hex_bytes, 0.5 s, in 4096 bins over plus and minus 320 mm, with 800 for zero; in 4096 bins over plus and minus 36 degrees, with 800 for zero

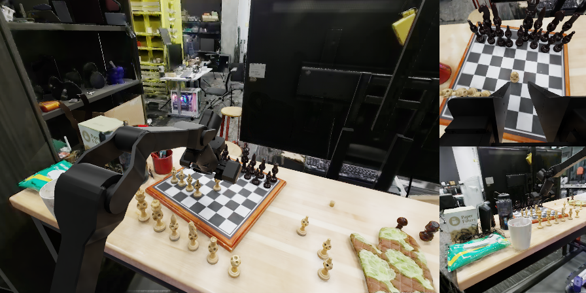R 2 415 566, 26 82 51, 89 0 -45, 31. Camera 524, 2 48 88, 100 -4 0

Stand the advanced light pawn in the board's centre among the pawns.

7FF80181180F8037EBA41
